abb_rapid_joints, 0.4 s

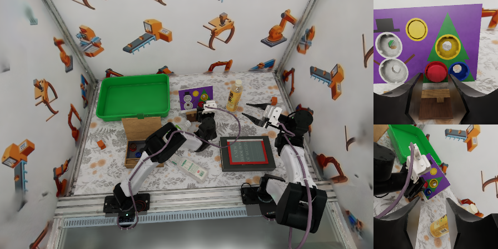R joints -18 54 29 42 -78 -18, 276 -224 278, 49 87 4, 70 -43 57, 36. L joints -57 138 80 67 -61 12, 434 -66 101, 99 10 6, 11 -99 -4, 38. Camera -193 27 950, 52 -1 -85, -5 -100 -2
T_ROB_R: MoveAbsJ [-17.8,53.5,28.7,41.6,-78.4,-17.6], vmax, fine, tool0;
T_ROB_R: g_MoveTo 36.2;
T_ROB_L: MoveAbsJ [-56.6,137.8,79.9,67.4,-60.8,11.6], vmax, fine, tool0;
T_ROB_L: g_MoveTo 37.6;

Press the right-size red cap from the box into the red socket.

T_ROB_R: g_MoveTo 36.5;
T_ROB_L: MoveAbsJ [-56.6,138.5,80.1,70.8,-61.2,12.5], vmax, fine, tool0;
T_ROB_L: g_MoveTo 36.6;
